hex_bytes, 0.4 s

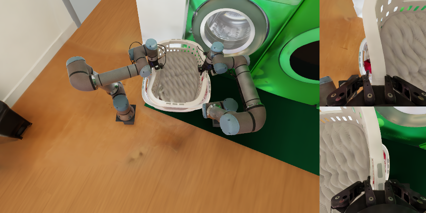R 312 1232 827, -10 100 1, 99 10 -9, 37. L -78 1235 861, 0 100 0, 100 0 -9, 41. Camera 1699, -2 91 41, 100 3 0

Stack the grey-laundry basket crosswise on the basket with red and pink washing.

7FC8188DF800800800FFF8018008DB800800800FE7
